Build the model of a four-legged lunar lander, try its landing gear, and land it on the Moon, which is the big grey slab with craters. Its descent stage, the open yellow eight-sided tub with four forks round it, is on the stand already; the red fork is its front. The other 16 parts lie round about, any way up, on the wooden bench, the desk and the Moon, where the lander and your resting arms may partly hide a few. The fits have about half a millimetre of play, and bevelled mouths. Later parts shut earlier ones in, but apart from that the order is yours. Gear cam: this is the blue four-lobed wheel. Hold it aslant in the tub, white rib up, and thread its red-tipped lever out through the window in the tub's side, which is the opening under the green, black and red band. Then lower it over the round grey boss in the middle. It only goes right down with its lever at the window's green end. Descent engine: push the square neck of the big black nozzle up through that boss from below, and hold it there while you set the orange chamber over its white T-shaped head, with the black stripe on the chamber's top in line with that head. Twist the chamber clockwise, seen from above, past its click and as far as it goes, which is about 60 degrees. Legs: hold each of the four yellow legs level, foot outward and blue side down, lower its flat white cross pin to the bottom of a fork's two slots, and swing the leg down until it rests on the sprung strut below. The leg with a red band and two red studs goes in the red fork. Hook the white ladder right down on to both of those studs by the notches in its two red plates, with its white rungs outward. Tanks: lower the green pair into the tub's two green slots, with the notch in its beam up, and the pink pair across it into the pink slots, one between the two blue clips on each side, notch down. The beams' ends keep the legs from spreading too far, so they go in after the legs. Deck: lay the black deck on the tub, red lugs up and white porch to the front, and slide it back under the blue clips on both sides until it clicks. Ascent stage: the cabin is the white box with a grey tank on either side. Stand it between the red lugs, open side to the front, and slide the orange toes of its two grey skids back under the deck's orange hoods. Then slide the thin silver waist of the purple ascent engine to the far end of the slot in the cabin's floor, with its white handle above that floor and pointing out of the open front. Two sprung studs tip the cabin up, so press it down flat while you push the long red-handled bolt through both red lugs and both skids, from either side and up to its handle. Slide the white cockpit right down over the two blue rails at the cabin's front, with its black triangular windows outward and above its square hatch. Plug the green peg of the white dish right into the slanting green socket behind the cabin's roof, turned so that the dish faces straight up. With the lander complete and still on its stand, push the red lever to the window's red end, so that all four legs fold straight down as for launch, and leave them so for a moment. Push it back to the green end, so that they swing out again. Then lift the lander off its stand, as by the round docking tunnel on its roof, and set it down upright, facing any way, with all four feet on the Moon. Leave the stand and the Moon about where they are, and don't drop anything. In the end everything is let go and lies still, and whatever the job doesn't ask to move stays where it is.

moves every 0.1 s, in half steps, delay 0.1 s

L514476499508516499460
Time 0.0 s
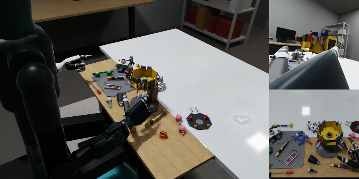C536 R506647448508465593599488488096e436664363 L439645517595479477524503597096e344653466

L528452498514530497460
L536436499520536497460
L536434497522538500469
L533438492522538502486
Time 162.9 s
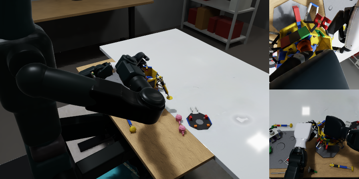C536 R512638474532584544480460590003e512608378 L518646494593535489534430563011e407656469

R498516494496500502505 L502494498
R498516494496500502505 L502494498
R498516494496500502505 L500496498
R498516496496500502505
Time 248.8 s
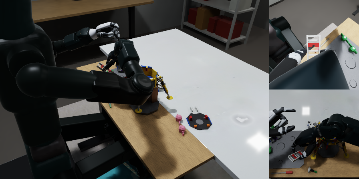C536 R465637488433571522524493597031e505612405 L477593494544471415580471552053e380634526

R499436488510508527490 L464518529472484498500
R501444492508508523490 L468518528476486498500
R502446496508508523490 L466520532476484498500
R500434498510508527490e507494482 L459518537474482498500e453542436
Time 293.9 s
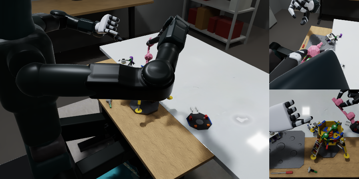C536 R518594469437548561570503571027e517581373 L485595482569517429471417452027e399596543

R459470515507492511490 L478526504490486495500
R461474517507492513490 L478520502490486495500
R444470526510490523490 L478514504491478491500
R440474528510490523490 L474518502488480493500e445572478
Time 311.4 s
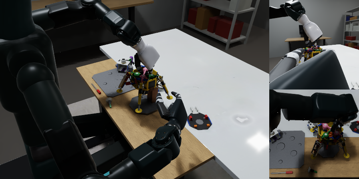C536 R530619408478483596597503523042e475629321 L512634467491597524597514482004e456565496

L498496500502500498500
L494492500504502498500
L496496500
L496502500
L498508502
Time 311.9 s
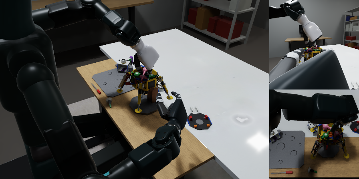C536 R530619408478483596597503523042e475629321 L512634467492597525597513482004e456565496

L500512502
L500512502
L498518504
L500500500
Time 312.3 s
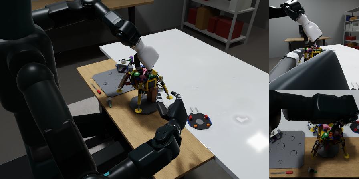C536 R530619408478483596597503523042e475629321 L512634466492596525598513482004e456565496

L500500500
L498502500
hold
hold
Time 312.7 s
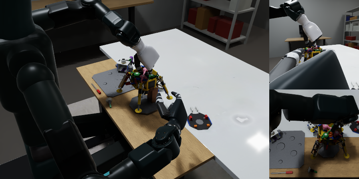C536 R530619408478483596597503523042e475629321 L512634467492596526598513482004e456565496

L500496502502500500500
L500490504504500498500
L500496502
L500502502
L502508502
L502512502
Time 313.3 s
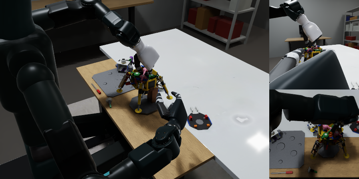C536 R530619408478483596597503523042e475629321 L512634466492596526598513482004e456565495

L500510504
L500500500
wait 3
L498498504
L497492508504500500500
L499492510
L499498510
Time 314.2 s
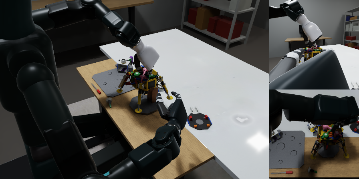C536 R530619408478483596597503523043e475629321 L512634467493596527598513482004e456565495

L499502510
L501508510
L501512508
L499512508
L500500500500500500500
hold
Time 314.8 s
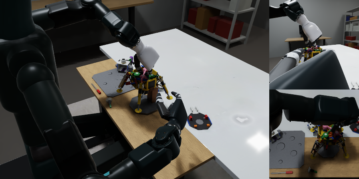C536 R530619408478483596597503523043e475629321 L512634467493596528597512482004e456565495

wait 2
L496498504502500500500
L492492505504498500500
L494492506
L494496506504500500500
L494502506
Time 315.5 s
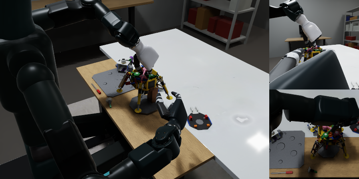C536 R530619408478483596597503523043e475629321 L512634467494596529598512482004e456564495

L494508506
L496512506
L496512504
L498516504
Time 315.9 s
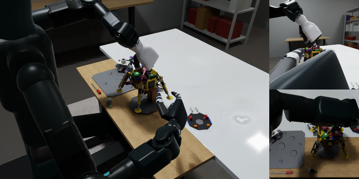C536 R530619408478483596597503523043e475629321 L512634467494595530598511482004e456564495

L498522504
L496522502
L500500500500500500500
hold
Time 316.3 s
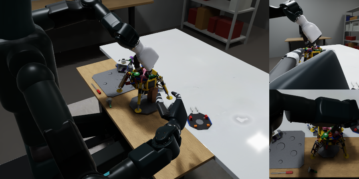C536 R530619408478483596597503523043e475629321 L512634467494595530598512482004e456565494

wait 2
L500500500502500500500
L498496498506500500500
L498494498506500500500
L498494496506500500500
L498496496506500498500
